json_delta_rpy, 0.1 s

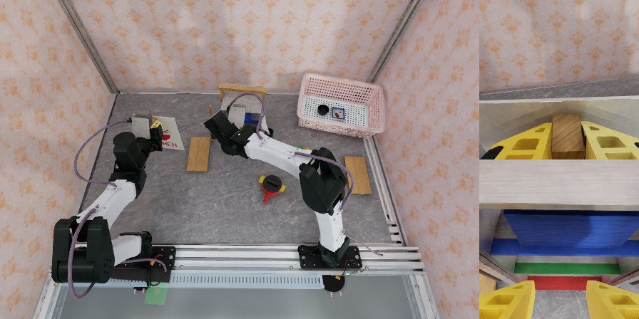R 411 3 175, 80 -9 -60, -11 -99 1, 37. L 386 281 230, 98 -13 -15, -13 -99 0, 18. Camera -165 -1 939, 50 -1 -86, 0 -100 1

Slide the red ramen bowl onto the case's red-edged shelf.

{"right": {"position": {"x": -2.0, "y": 0.8, "z": 1.2}, "rotation": {"roll": 0.1, "pitch": -0.2, "yaw": 0.2}, "grip": 0.38}, "left": {"grip": 0.00}}
